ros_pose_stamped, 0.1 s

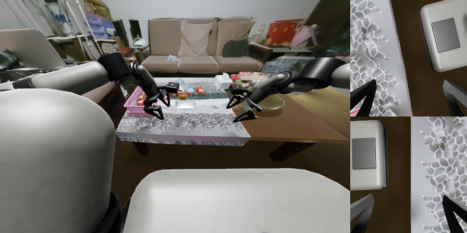R 402 -205 204, 3 49 -87, 100 -5 0, 89. L 401 106 227, -11 -41 -91, -97 25 0, 89. Base. Camera 67 55 516, 71 1 -70, 0 -100 -2
right_pose: {position: {x: 0.4024, y: -0.2055, z: 0.2039}, orientation: {x: -0.700, y: -0.666, z: -0.187, w: 0.175}}
right_gripper: {position: 0.0891}
left_pose: {position: {x: 0.4014, y: 0.1057, z: 0.2265}, orientation: {x: 0.598, y: -0.772, z: 0.131, w: 0.170}}
left_gripper: {position: 0.0890}
base: {forward: 0.0000, left: 0.0000, turn_left: 0.000}

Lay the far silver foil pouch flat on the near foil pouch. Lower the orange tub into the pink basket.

right_pose: {position: {x: 0.4023, y: -0.2055, z: 0.2037}, orientation: {x: -0.701, y: -0.666, z: -0.186, w: 0.175}}
left_pose: {position: {x: 0.4014, y: 0.1059, z: 0.2265}, orientation: {x: 0.598, y: -0.772, z: 0.131, w: 0.171}}
base: {forward: 0.0094, left: -0.0010, turn_left: 0.003}
